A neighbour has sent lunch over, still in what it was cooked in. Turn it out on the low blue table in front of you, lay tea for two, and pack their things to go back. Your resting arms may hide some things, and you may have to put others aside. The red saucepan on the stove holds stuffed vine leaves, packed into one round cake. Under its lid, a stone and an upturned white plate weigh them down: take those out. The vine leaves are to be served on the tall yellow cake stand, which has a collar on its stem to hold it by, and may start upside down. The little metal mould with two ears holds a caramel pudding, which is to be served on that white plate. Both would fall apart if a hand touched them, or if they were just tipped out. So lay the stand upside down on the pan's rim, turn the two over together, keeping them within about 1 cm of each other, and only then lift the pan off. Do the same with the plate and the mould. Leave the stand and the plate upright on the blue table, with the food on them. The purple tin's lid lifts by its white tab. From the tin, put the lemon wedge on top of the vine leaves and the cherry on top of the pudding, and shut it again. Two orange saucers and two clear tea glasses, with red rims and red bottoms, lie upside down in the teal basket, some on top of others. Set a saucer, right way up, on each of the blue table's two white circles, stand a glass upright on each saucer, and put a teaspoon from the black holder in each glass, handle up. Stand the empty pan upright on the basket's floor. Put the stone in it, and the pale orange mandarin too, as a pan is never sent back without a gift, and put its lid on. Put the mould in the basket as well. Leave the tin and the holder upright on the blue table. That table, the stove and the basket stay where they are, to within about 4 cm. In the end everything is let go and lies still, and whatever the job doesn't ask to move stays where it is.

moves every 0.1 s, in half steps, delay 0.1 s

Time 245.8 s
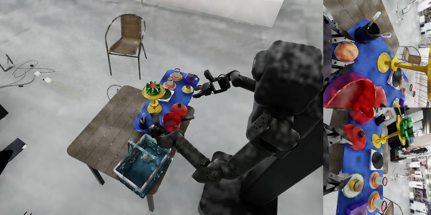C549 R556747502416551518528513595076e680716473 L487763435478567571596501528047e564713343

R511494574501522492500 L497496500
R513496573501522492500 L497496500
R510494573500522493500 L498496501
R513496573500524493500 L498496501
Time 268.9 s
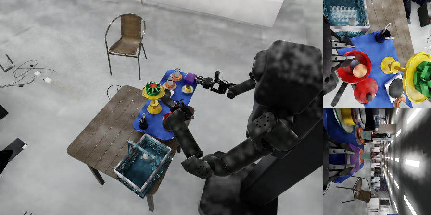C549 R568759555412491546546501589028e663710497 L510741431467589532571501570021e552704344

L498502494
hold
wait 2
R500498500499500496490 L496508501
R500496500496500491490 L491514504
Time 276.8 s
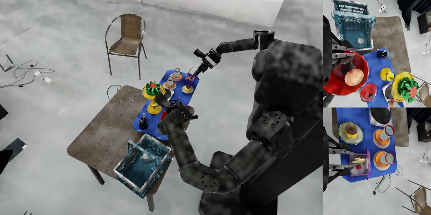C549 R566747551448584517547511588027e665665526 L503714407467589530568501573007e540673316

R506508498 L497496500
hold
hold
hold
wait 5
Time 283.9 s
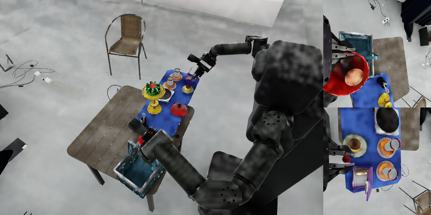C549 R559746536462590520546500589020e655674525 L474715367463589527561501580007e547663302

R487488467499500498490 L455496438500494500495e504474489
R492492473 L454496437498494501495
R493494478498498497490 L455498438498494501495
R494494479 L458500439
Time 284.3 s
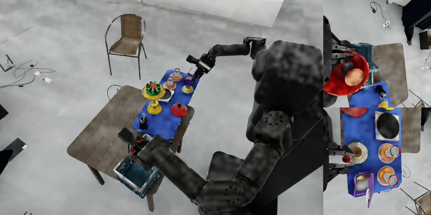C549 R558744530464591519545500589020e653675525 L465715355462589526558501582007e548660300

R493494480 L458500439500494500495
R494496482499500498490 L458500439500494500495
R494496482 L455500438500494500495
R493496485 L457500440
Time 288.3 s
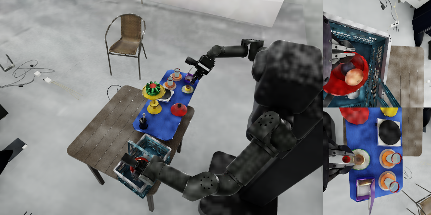C549 R556743524465592518545500589020e651678524 L460777362459589520546501589007e547687318

L504522499
L506516501
L503516500
L503518500
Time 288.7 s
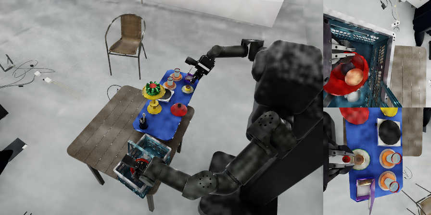C549 R556743524465592518545500589020e651678524 L460780362459589520546501589007e547688319

L504516502
L504514502
L503516500
L503512500
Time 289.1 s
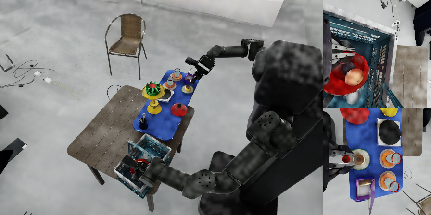C549 R556743524465592518545500589020e651678524 L460782362459589520546501589007e547689320

L503508500
L503504500
L503504500
hold
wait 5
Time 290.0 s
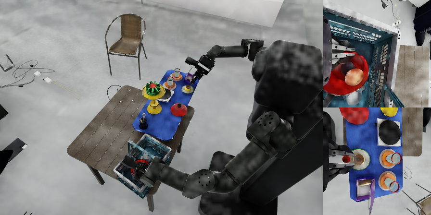C549 R556743524465592518545500589020e651678524 L460783362459589520546501589007e547689321

hold
L500504500
L500508500
L500510500
L500510500
L500500500
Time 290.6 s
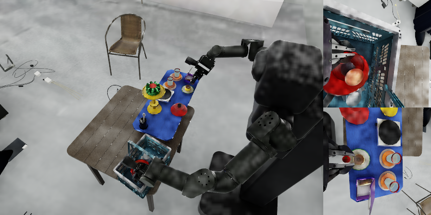C549 R556743524465592518545500589020e651678524 L460784363459589521546501589007e547690322

L500500500
hold
hold
hold
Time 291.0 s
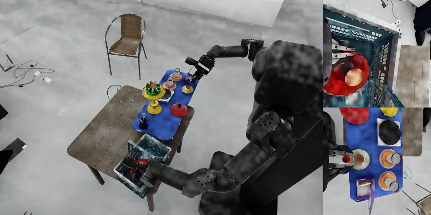C549 R556743524465592518545500589020e650678524 L460784363459589520546501589007e546690322

R492502503499500498490
R488504507
R479506509
R476510511
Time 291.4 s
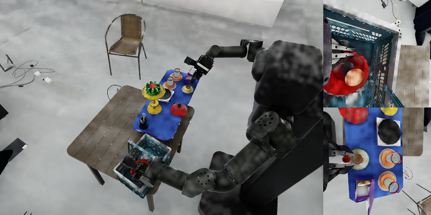C549 R555744525466592517545500589020e648679523 L460784363459589520546501589007e546690322

R477510510
R480510507
R485512507
R490514503
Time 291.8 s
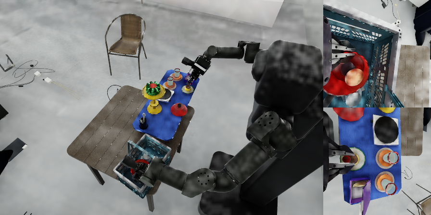C549 R551746527466592517545500589020e644681522 L460784363459589520546501589007e546690322

R492514503
R493512500
R496508501
R497508500
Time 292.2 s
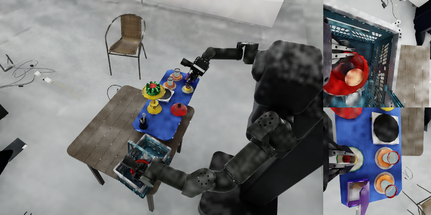C549 R550749528466592517545500589020e643682522 L460784363459589520546501589007e546690322

R497512500
R499512498
R502508499
R500506500
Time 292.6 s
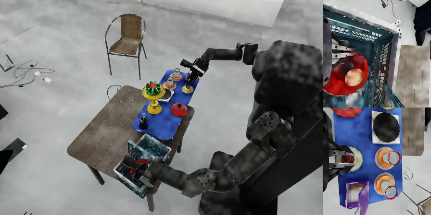C549 R549751528465592517545500589020e642682521 L460784363459589520546501589007e546690322

hold
hold
hold
hold
R500500500500500500514 L500500500501500502517
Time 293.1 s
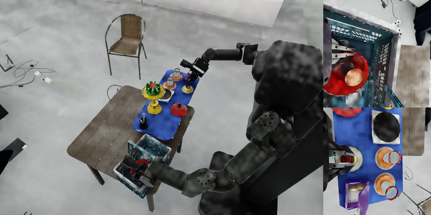C549 R549751528465592517545500589020e642683521 L460784363459589520546501589007e546690322

R500500500500500500512 L500500500501500502517
R500500500500500500510 L500500500500500500514
hold
hold
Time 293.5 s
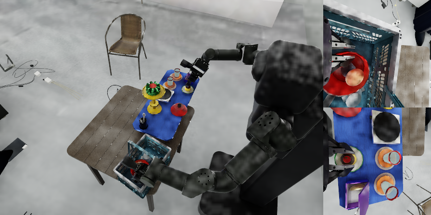C549 R549751528466592517545500589030e642683521 L460784362459589520546501589022e547690322

L501500504
L501500504
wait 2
R500494500 L501494502
R500490500 L501490502
R502472499 L499476498
R506458501 L499464496
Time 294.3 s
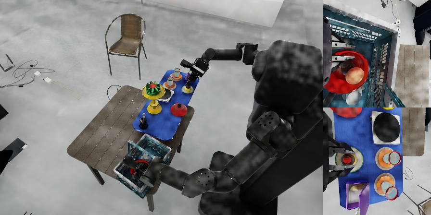C549 R550750527466592517545500589030e643682522 L460783363459589520546501589022e547689321

R513452507 L498444494
R520456513 L500430493
R525474526499502506494 L501420492
R527492535497502510494 L502420493
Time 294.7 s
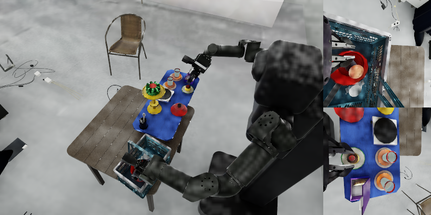C549 R552742529464592516545502589029e647678524 L462771362460589520546501589022e547685315

R527502532499502506495 L500436493
R524506532499500506500 L496436495501500502533
R524510535498500507500 L496430495501500502533
R528510539499502506500 L490426497500500503523
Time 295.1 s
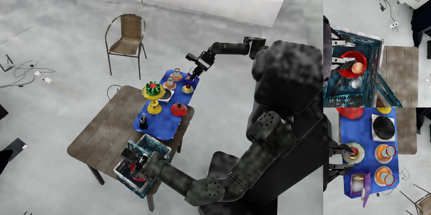C549 R557743536459590515545506589025e653674525 L462758362460589521546500589049e547679310

R523510533 L486426498501502504507
R520510530501500504500 L482422503504508505500
R519510528499502506500 L480418503504510505500
R515506519 L486448501502504503500
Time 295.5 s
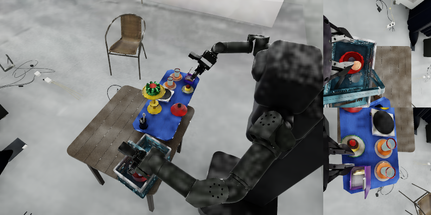C549 R560745541456588514545508589025e658672525 L461746362459588523549500587055e547675308

R512506516 L488448507504504505500
R513506520500500503500 L493440513502508503500
R514504522 L490438513504506505500
R514504522500500503500 L499446521504506505500
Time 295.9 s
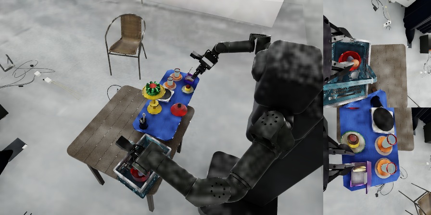C549 R563747544454588514545510589025e660670526 L459734365459587527553499585055e545671307

R513504520 L513452530502508503500
R514506522500502503500 L527462545504508505500
R512506519 L535474549504508505500
R515506519501500502500 L543486550502510503500
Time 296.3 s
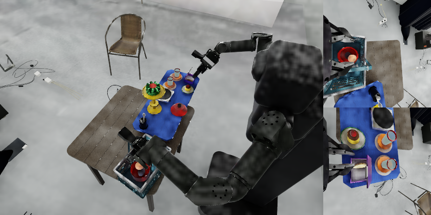C549 R564747547452587513545512588025e662669526 L462727372458586531557499582055e545670307

R513506520501500504500 L544488552502508503500
R513506517 L544488554504508502500
R515508516 L544490554504508502500
R508504511 L545488556504510505500
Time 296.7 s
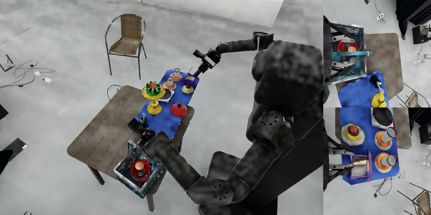C549 R566749550450585513545513588025e664667526 L471724382458584534562499578055e546671306

R505502506 L547490558504510505500
L545490556504508502500e500524513
L547490558504508502500e499526516
L548490559504510502500
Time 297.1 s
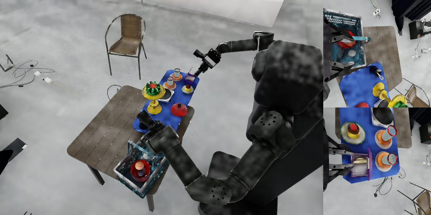C549 R567749551450586513545513588025e664667526 L480722393458582539567499575055e546674308

L548490556504510502500
L545488556504508502500
L548490556504510502500
L549492558504510502500
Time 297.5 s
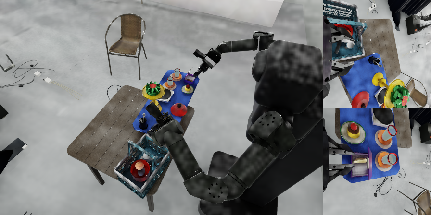C549 R567749551450586513545513588025e664667526 L489719405459580543571498570055e545677311

L548492556502508503500
L549494558502510503500
L548494559504510502500
L545498559504510502500
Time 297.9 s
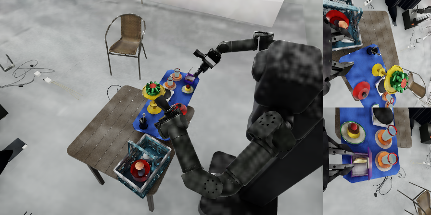C549 R567749551450586513545513588025e664667526 L499717417460578548576499565055e544681317

L545504559504510502500
L542514558502510503500
L541522557502508503500
L541530557504508502500e509540538
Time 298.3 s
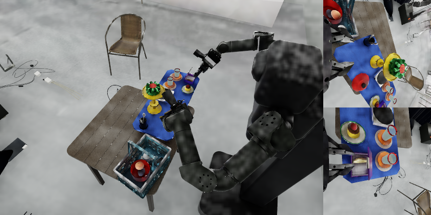C549 R567749551450586513545513588025e664667526 L507719429461576552580499560055e543686323

L542532556504510502500e511540537
L544534557503510500500
L544534557503510500500
L542534558503510500500
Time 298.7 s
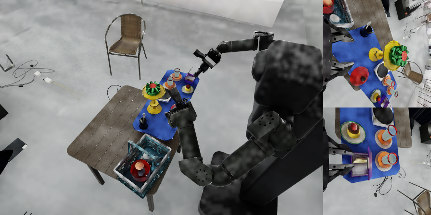C549 R567749551450586513545513588025e664667526 L513724438463575555583500556055e544691330

L540534555504510502500
L540534555504510502500
L543536553503508500500
L541534554503508500500
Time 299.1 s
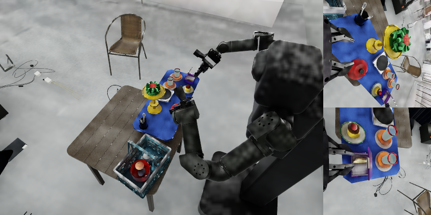C549 R567749551450586513545513588025e664667526 L520730449465572560586501550055e546696337

L540532552503510500500
L534528545501508502500
L529524538501506502500
L524520532
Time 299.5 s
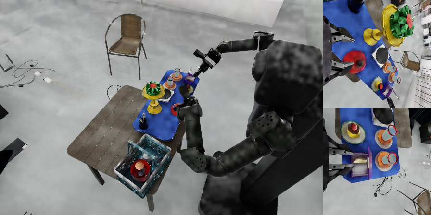C549 R567749551450586513545513588025e664667526 L527736459467571563589501546055e548699344

L522518526502504499500
L519516521503504500500
L513514517
L514514515500504500500
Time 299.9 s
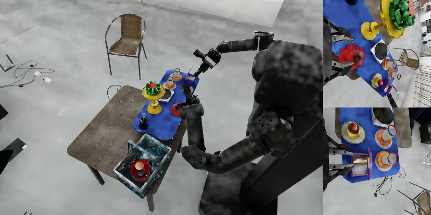C549 R567749551450586513545513588025e664667526 L530739464468569564590501543055e549701347

L512512516
L507506510
L506504508
L504506509
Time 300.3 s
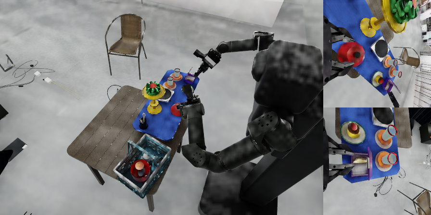C549 R567749551450586513545513588025e664667526 L532740467469570565591501542055e549701349

L507506510501502502500
L507506510
L508508511
L506506508
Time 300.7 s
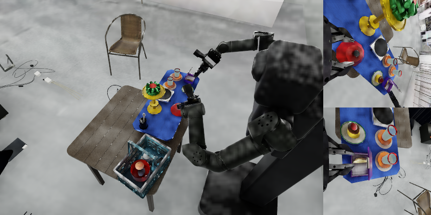C549 R567749551450586513545513588025e664667526 L533741469469569565591502541055e550702350

L504502502
hold
hold
R495502504
R491506504
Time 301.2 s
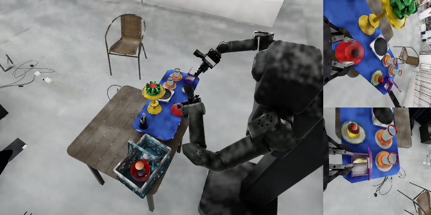C549 R567749552451586513545512588025e663667526 L534742469469569566591502541055e550702351

R484506502
R483506501500502503500
R484504502
R485506504
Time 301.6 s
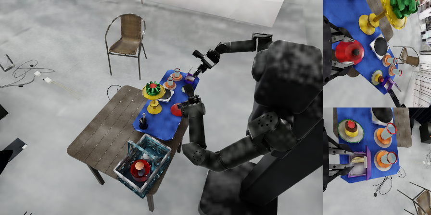C549 R565751553450585514546512588025e662670526 L534742469469569566591502541055e550702351

R484506502
R483506501
R482506503
R482506503
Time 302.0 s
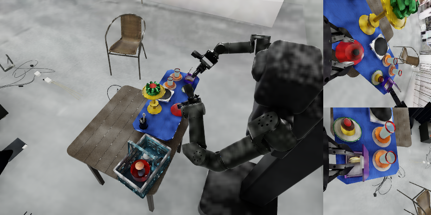C549 R563752554450585514546512588025e659672525 L534742469469569566591502541055e550702351

R481506502
R483506501
R484506502
R484506502
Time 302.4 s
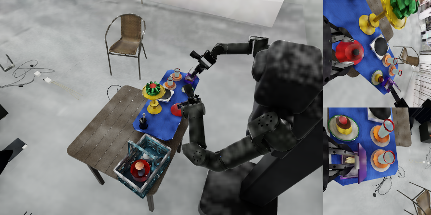C549 R560754555450585514546512588025e656675525 L534742469469569566591502541055e550702351

R484508502
R486508501
R486508501
R486506501
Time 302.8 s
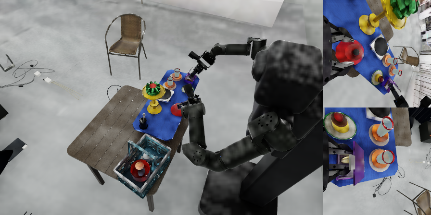C549 R558755556450585514546512588025e654676524 L534742469469569566591502541055e550702351

R489508498
R492512499
R492514499
R492510499
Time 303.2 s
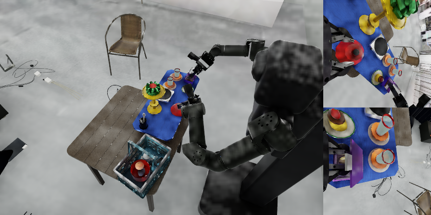C549 R557758556450585514546512588025e652678524 L534742469469569566591502541055e550702351

R492508499
R493512498
R493514498
R495510496
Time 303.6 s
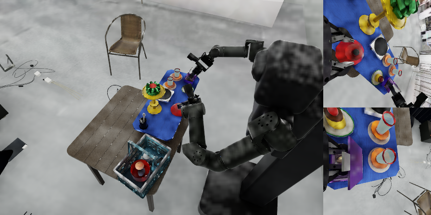C549 R557760556450585514546512588025e651679523 L534742469469569566591502541055e550702351

R495510496
R495510496
R495508496
R496504498
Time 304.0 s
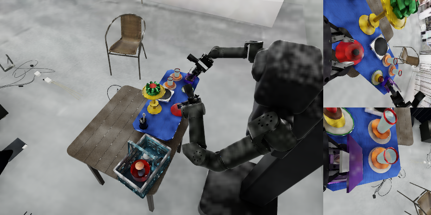C549 R556762556450585514546512588025e651680523 L534742469469569566591502541055e550702351

R498500497
R496500498
R496500498
R496500498
R496498498
R496498498
R496500498498500501476 L496508505
R496500498498500501476 L496514511
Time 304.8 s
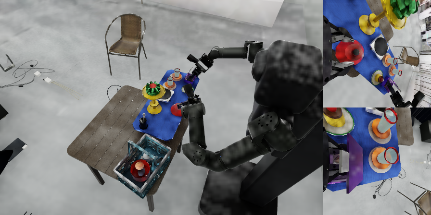C549 R556762556450585514546513588020e651680523 L534742469469569566591502541055e550702351

R496498498498500501486 L498522517
R498498497500500500489 L496524521
R498498497500500500489 L495522519
R498498497500500500489 L495518519500502500500
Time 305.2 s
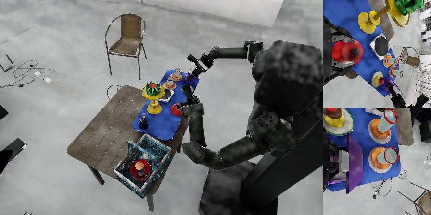C549 R556762556450585514546513588013e651680523 L533746472469569566591502541055e551703354

L496514518
L495514516
L495512514
L495510514
